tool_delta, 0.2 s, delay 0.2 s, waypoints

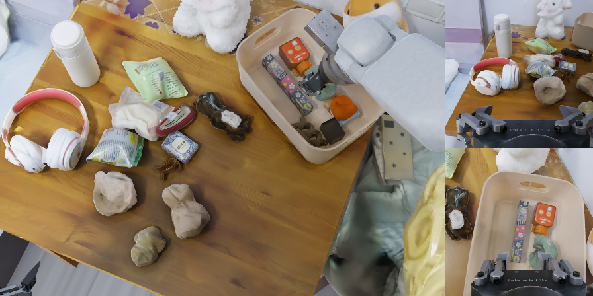R 174 1001 518, -13 93 33, 72 -14 67, 45. L -355 968 173, 24 58 78, 96 0 -29, 102. Camera 1156, 0 94 35, 100 0 0

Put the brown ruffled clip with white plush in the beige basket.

R514430494501501500525
